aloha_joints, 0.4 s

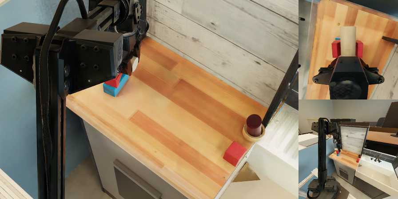R joints 30 34 -3 2 58 -77, 343 196 79, 0 1 -100, 96 28 1, 29. Camera 9 -132 657, 43 35 -83, 64 -77 0
[0.527, 0.587, -0.058, 0.033, 1.005, -1.352, 0.51]

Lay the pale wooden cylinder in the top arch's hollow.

[0.529, 0.582, -0.057, 0.024, 1.011, -1.352, 0.85]
